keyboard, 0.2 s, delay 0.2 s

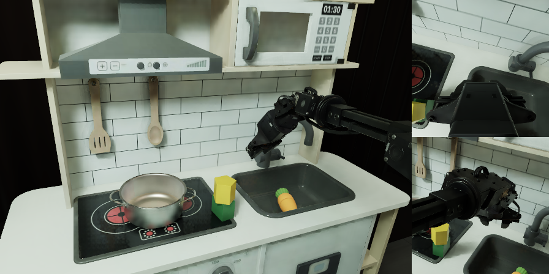R 119 257 575, -30 78 55, 82 -9 57, 28. Camera 358, 1 38 93, 100 -4 0

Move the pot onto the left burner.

> a25 f4 s15 k3 q3 l3
